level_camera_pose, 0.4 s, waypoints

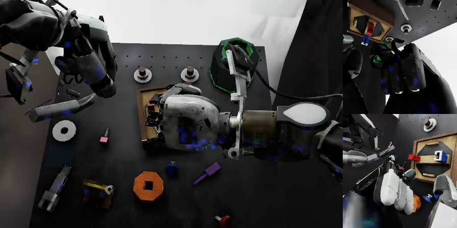R 18 592 308, -18 97 19, 98 17 7, 38, tips 39 103 68, 42 39 73, 23 74 2, 36 73 -13, 47 71 -29. L -109 529 333, 72 61 -33, -8 55 83, 24, tips 34 -96 76, 32 -45 78, 25 -73 17, 41 -70 5, 56 -67 -8. Camera 701, 0 89 46, 100 0 0
R505648327482597519598517507038t500500500i500500500m500500500r500500500l500500500 L473632333572561467492555583024t500500500i500500500m500500500r500500500l500500500

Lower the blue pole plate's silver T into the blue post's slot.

R502653316480594473598518491044t500499500 L473632333572561467492554583027i500499500
